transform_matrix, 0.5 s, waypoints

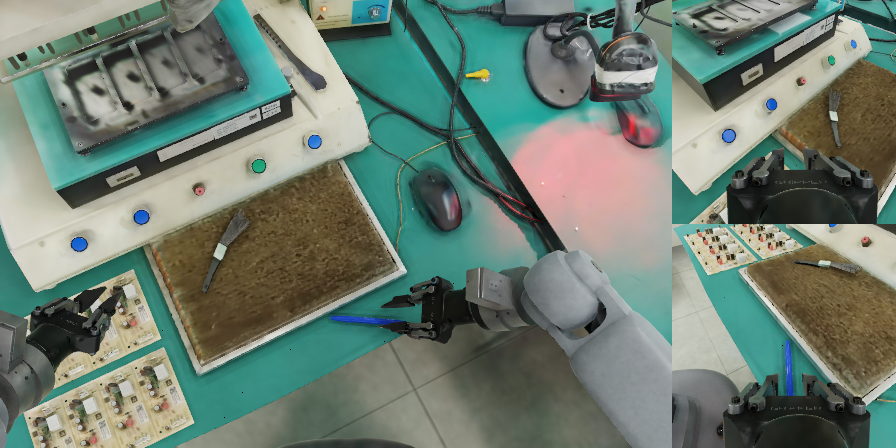R 321 -66 38, 9 69 -71, 99 -13 0, 28. L 340 322 143, 65 -24 -72, -35 -94 -1, 23. Camera 88 16 1037, 36 -1 -93, -3 -100 0
right matrix: 0.089 0.992 0.093 0.321 0.709 -0.129 0.693 -0.066 0.699 0.004 -0.715 0.038; gripper: 0.028
left matrix: 0.673 -0.347 0.654 0.340 -0.255 -0.938 -0.235 0.322 0.695 -0.008 -0.719 0.143; gripper: 0.023

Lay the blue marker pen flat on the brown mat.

right matrix: 0.073 0.994 0.076 0.322 0.711 -0.105 0.695 -0.057 0.699 0.004 -0.715 0.028
left matrix: 0.672 -0.347 0.654 0.340 -0.255 -0.938 -0.235 0.321 0.695 -0.009 -0.719 0.143
